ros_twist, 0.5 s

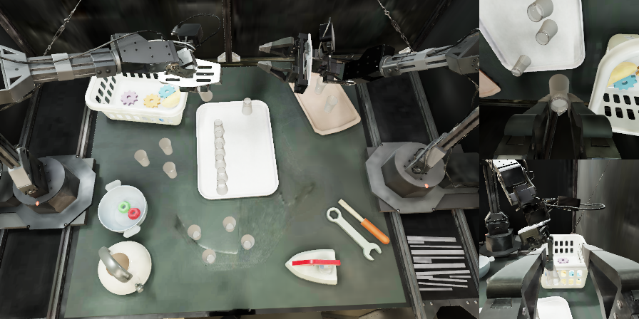R 230 -85 259, 13 98 18, 99 -14 3, 45. L 225 70 149, 34 -23 -91, 18 97 -17, 26. Camera -295 -3 842, 41 -2 -91, -5 -100 0

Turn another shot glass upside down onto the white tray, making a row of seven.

right_twist: {linear: {x: 0.001, y: 0.000, z: -0.001}, angular: {x: 0.00, y: 0.00, z: 0.00}}
right_gripper: {position: 0.046}
left_twist: {linear: {x: -0.005, y: -0.037, z: -0.049}, angular: {x: 0.20, y: 0.23, z: 0.25}}
left_gripper: {position: 0.020}
